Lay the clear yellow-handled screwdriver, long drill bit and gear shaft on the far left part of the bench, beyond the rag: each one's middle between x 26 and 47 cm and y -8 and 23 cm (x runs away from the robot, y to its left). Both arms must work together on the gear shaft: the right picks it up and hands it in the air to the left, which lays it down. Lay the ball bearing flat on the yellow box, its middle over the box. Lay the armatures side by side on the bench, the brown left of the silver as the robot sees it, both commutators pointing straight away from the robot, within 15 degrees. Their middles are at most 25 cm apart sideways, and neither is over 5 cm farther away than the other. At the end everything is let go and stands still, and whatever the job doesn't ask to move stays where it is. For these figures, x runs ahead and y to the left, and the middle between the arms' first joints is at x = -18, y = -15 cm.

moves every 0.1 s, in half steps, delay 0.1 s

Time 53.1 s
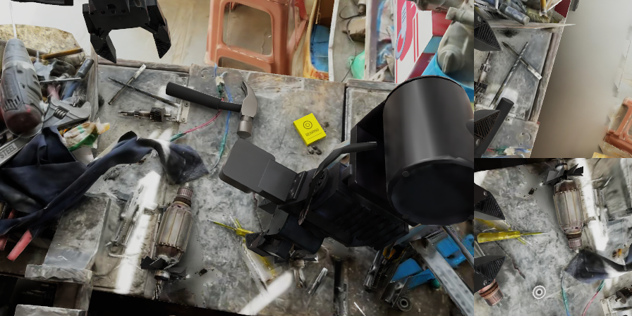C568 R503662287469594513542501591044e594578260 L450655362496600507599503513074e407576294

R489506498502490498492e490512510 L491496516
R491506498502492500500e492512508 L494496511500498498500
R491506498500494500500 L498494511
R493504495500494498500 L498496511502498498500
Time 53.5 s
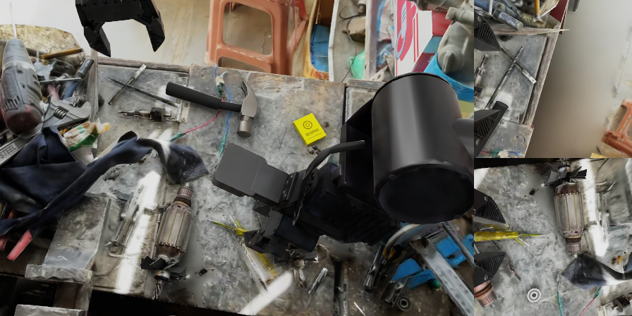C568 R501663287469594512537500593037e593580261 L448655365497600507599502515074e408578295

R493504497500494498500 L496496511
R493504497500494500500 L494494510
R496504499 L496494509
R495502497 L501496506e504512501
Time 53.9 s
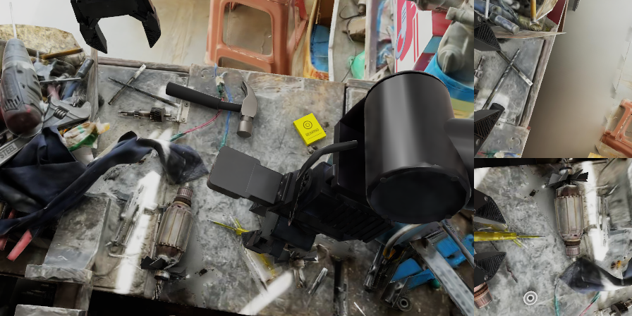C568 R500664287469594512534499594037e592580262 L446655366498600507599501516074e409578295

R497500497 L505498503e500512502
R497500497 L506500501
hold
hold
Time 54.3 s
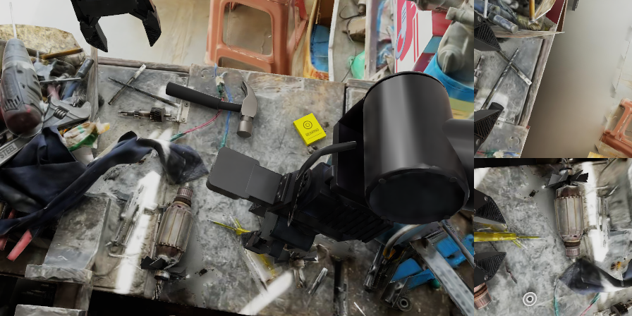C568 R500664287469594511534500594037e591580262 L447655367498600507599501516074e409580295

hold
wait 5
R500528500
R498552498
R500546492
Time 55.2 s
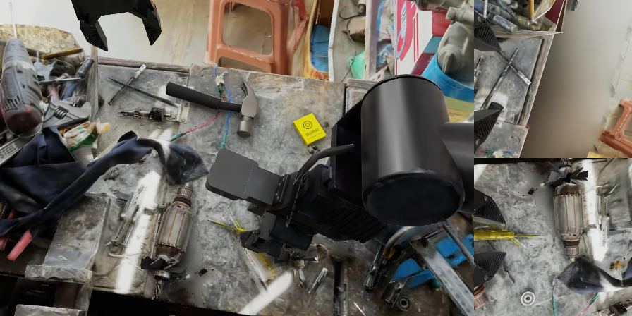C568 R500668287469594512533499594037e591582262 L447654367498600507599501515074e409579295

R501538494
R502536502
R503538497
R502530498
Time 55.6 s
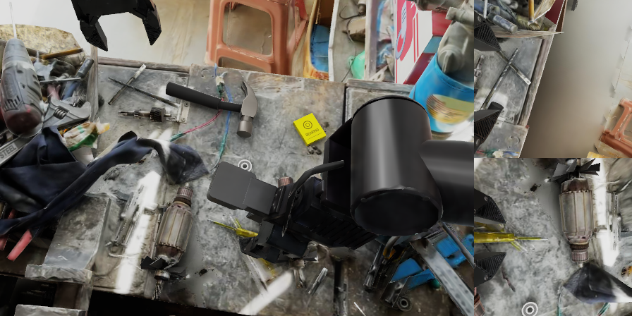C568 R500675287469594511533499594037e591587263 L447654367498600507599501515074e409579295

R502520500
R502518500
R502516502
R502518500
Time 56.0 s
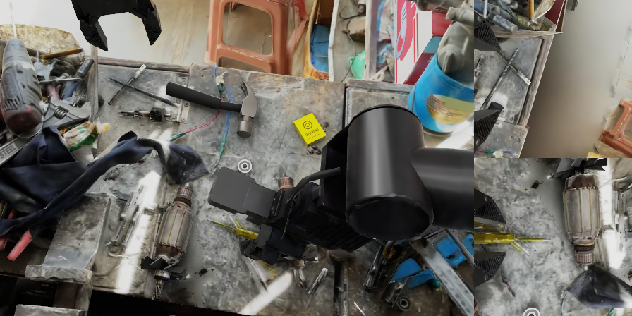C568 R500679286469594511533500594037e591589262 L447654367498600507599501515074e409579295

R502518502
R502518500
R502514502
R502508502500500498464
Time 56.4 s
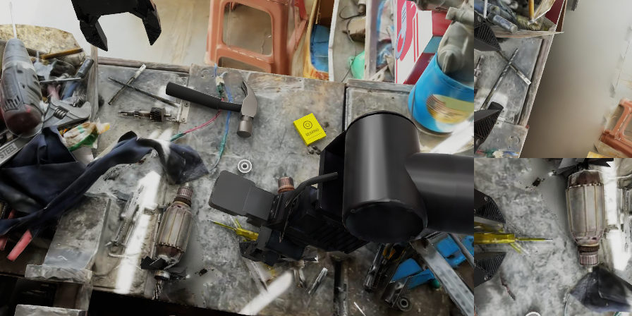C568 R500681286469594511533500594037e591591262 L447654367498600507599501515074e409579295

R502502502500500498464
R502502502500500498473
R503502503500500498486
R503502503500500500486
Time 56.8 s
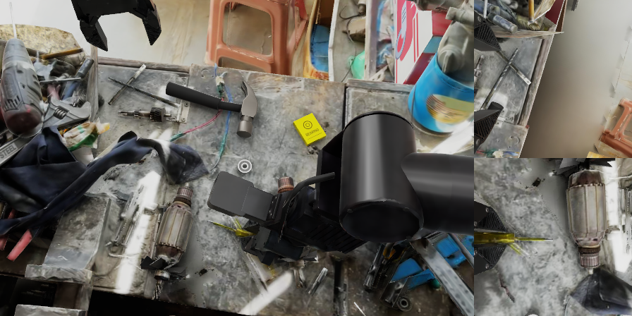C568 R499682286469595511533500595015e590591263 L447654367498600507599501515074e409579295

R504500501500500500486e502508498
hold
hold
hold
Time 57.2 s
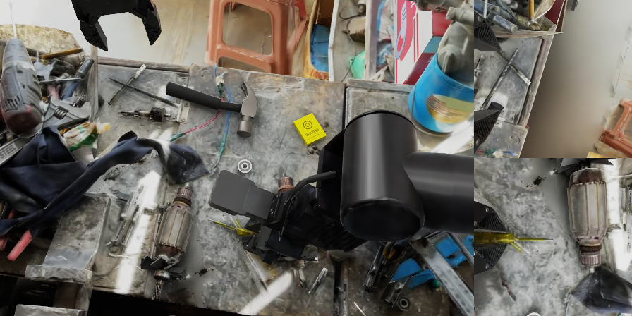C568 R500682287469595511533500594015e590591263 L447654367498600507599501515074e409579295

hold
R494474501
R486446503
R483428514
R488426519504502499490
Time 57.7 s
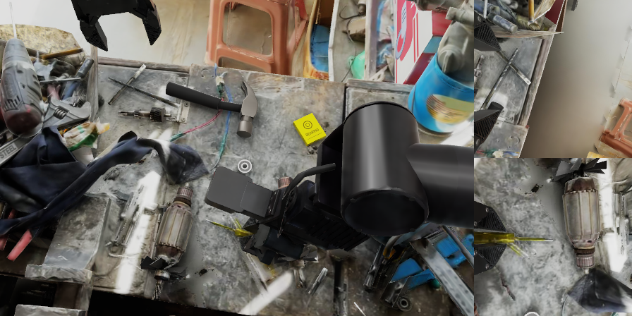C568 R498674286469595509533501595015e589588264 L447654367498600507599501515074e409579295

R487450542504510499490
R479470564504518501490
R476490569502522502490
R476500567502520500490
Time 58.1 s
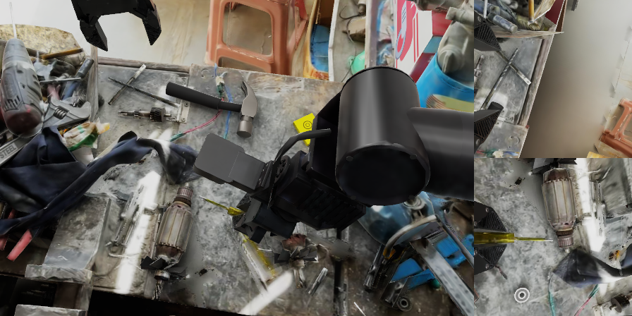C568 R495667296471595514543500590015e585584267 L447654367498600507599501515074e409579295

R475506565500520500490
R476508567500522500490e460516521
R476508567500522500490e459520519
R472510561498520502490
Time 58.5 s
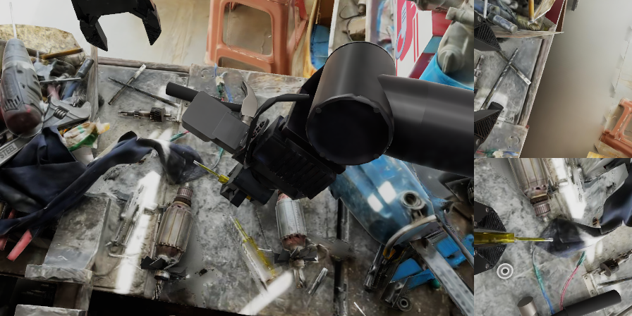C568 R491669309474595518556499583015e577585271 L447654367498600507599501515074e409579295

R473508563500520502490
R475508565500522500490
R475512563500522500490
R475514565500522500490
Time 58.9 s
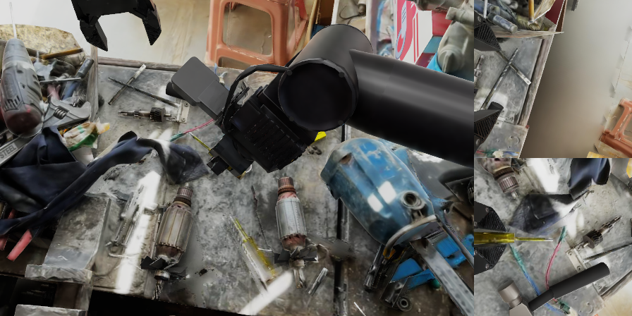C568 R486671322476595522567499574015e569587274 L447654367498600507599501515074e409579295

R486508538500512500490
R488512529500510500490
R487518534500512500490
R485520534500512500490
